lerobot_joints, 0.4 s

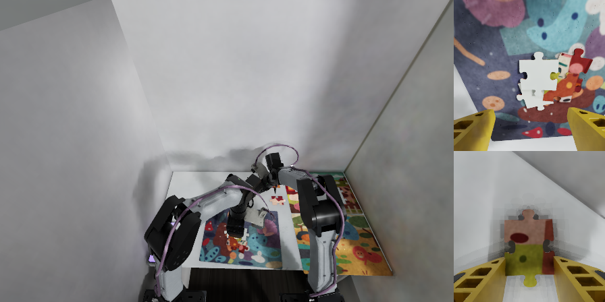R joints 11 122 80 -20 -13 -25, 476 -97 14, 41 31 -86, 64 -77 2, 44. L joints -41 104 77 -62 0 59, 250 14 72, 0 0 -100, -99 17 -1, 72. Camera -97 28 821, 71 4 -71, 3 -100 -3
{"right_j1.pos": 11.3, "right_j2.pos": 122.0, "right_j3.pos": 80.3, "right_j4.pos": -20.0, "right_j5.pos": -13.2, "right_j6.pos": -25.3, "right_grip.pos": 46, "left_j1.pos": -40.9, "left_j2.pos": 104.4, "left_j3.pos": 76.7, "left_j4.pos": -62.1, "left_j5.pos": 0.0, "left_j6.pos": 58.8, "left_grip.pos": 76}

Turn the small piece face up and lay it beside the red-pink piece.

{"right_j1.pos": 11.3, "right_j2.pos": 122.0, "right_j3.pos": 80.3, "right_j4.pos": -20.0, "right_j5.pos": -13.2, "right_j6.pos": -25.3, "right_grip.pos": 64, "left_j1.pos": -41.9, "left_j2.pos": 105.2, "left_j3.pos": 77.8, "left_j4.pos": -64.1, "left_j5.pos": 0.2, "left_j6.pos": 36.5, "left_grip.pos": 77}
